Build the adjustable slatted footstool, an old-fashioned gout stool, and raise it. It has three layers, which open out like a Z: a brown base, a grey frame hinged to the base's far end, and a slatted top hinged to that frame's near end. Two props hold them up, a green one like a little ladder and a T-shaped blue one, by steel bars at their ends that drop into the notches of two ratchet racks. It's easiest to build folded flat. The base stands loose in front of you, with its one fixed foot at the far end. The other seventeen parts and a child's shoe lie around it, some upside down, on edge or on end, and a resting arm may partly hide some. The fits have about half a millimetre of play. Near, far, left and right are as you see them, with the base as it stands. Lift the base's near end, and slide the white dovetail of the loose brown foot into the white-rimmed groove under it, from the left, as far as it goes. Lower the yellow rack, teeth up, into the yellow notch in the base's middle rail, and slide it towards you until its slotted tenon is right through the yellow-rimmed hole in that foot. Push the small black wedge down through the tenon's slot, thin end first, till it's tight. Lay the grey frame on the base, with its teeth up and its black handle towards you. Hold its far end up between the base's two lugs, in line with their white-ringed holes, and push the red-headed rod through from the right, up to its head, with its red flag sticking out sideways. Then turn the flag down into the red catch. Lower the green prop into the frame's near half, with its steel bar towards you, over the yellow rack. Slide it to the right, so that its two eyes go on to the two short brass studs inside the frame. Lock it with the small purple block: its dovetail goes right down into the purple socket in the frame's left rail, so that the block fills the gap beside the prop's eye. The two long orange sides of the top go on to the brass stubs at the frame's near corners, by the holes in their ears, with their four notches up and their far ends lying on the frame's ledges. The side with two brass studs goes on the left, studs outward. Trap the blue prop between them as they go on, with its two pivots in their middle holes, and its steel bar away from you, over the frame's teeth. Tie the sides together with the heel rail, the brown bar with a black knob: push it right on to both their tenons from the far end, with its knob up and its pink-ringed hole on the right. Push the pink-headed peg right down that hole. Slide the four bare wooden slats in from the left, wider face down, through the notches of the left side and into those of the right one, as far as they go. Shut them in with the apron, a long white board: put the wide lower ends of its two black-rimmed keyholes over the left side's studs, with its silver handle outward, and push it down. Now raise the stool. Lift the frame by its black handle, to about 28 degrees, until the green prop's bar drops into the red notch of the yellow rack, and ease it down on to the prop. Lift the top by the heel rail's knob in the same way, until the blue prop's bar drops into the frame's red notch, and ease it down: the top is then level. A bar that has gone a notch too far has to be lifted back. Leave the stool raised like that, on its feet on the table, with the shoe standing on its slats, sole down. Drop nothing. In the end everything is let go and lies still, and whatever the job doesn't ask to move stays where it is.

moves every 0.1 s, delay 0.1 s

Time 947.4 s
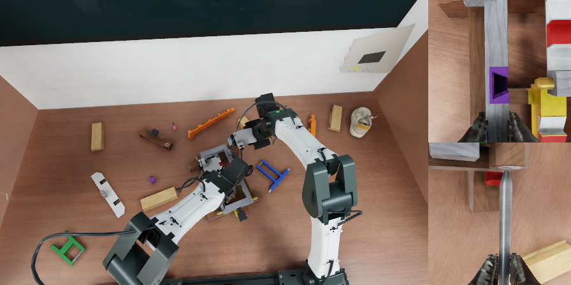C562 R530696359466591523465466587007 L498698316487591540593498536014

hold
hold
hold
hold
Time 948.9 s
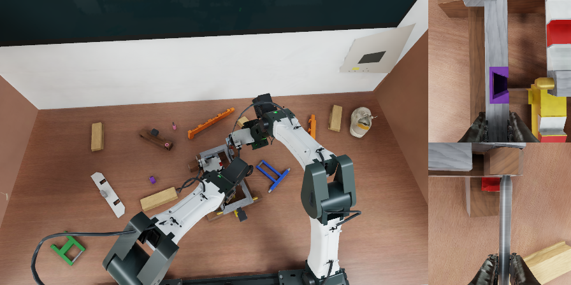C562 R528696359467591523467466588007 L498698316487591540593498536014

R495501497
R494501497
R495501497
R495501497
R495501497
R495501497
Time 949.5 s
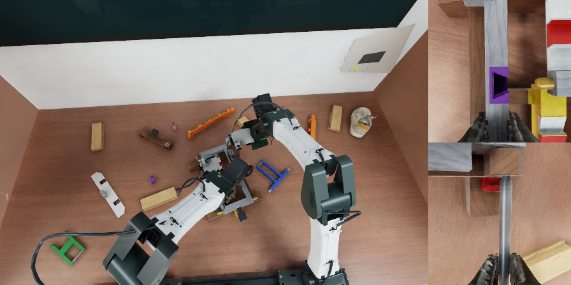C562 R528696359468592524466465588007 L498698316487591540593498536014

R495501497
R496502498
R496501498
R496502498
R497502498
R498501499497498503494
R499500499495497504494
R499500500496497504494
R501500503498498504494
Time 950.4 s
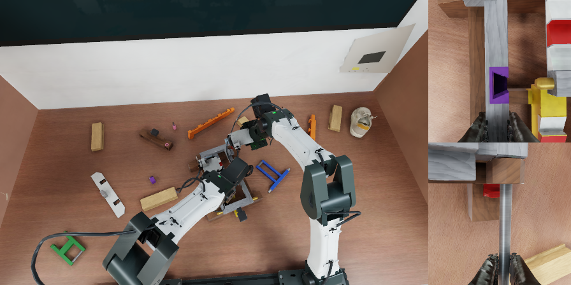C562 R527696358467592522466466588007 L498698316487591540593498536014

R498500502498498504494
R495500500498498504494
R492500499498498504494
R490501498498498504494
R487501496497498504494
R485501495497498504494
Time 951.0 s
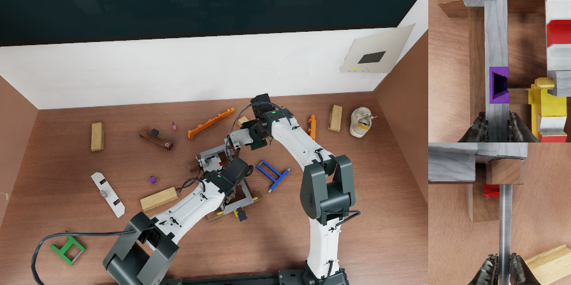C562 R526696358467592522466467588007 L498698316487591540593498536014

R489501497498498504494
R491501497498499504494
R489501497498499504494
R489501496498499504494
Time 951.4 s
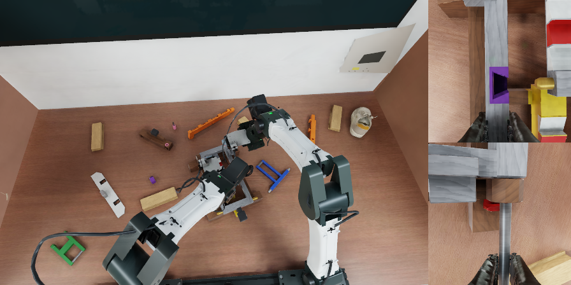C562 R524696357467592522466467588007 L498698316487591540593498536014

R490501497498499503494
R490501497498498503494
R490501497498498503494
R490501497498498503494
R490501497498498503494
R490501497498498503494
R490501497498498503494
R490501497498498503494
R483499494497496507506
R477496491496493510500
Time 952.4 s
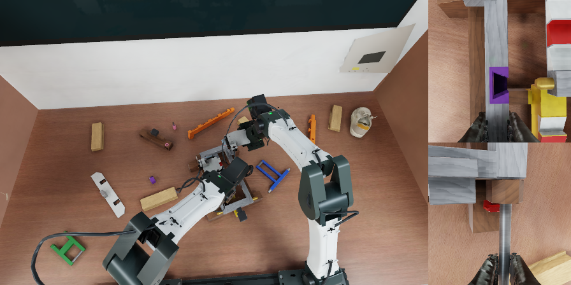C562 R524696357467592522466467588007 L498698316487591540593498536014

R471494488497491512500
R466492485497490514500
R465492485496490514500
R465492484499491513500
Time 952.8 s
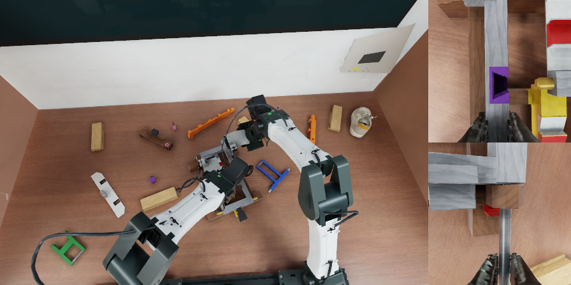C562 R521696356464591521465466587008 L498698316487591540593498536014

R473493488502494511500
R481494490502497508500
R489495493501498505500
R493497495501499503500
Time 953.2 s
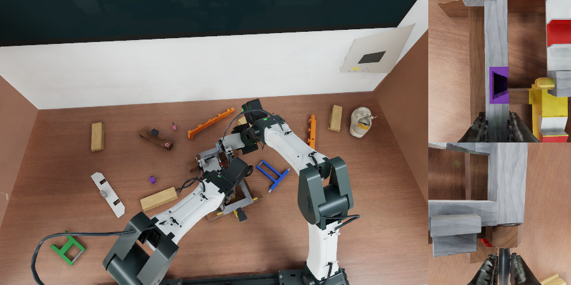C562 R516697354459588523465462585008 L498698316486591540593498536014

R499498497501500501500
R501500499501501500500
R502500499
R503500499
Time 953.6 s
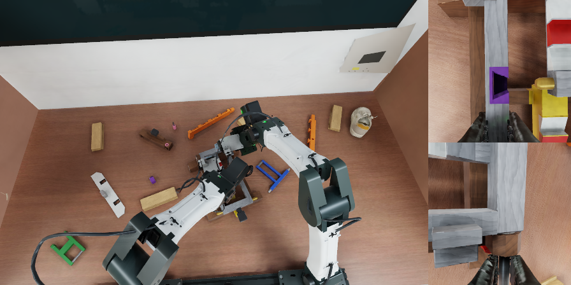C562 R516697354459588525466460585008 L498698316486591540593498536014

R503500499
R503500499
R503500499
R503500499
R503500499
R503500500
R502500500
R502499500
R502499500
R502500500
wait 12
R501500501501501499519 L501502500502499501523
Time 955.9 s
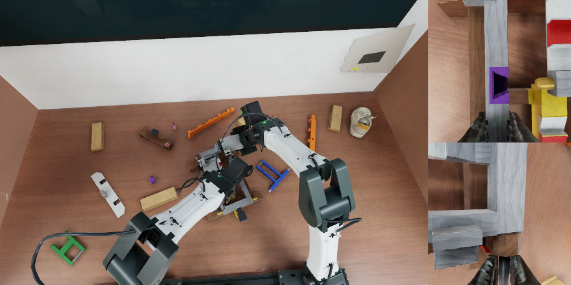C562 R516697354459588525466460585008 L498698316486591540593498536014

R500500501501501498519 L501504498503498502523
R501500501501501498511 L498504498502498502517
L495506494500498504500
L494507493499498503500
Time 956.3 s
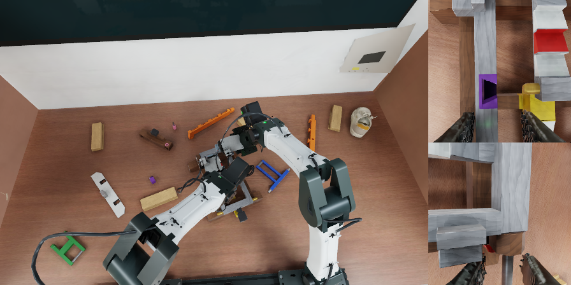C562 R517697354460588525466461585026 L500697318488589544593495536036

L494507493498498503500
L494507492498498503500
L494508492498498503500
L494508493498498503500
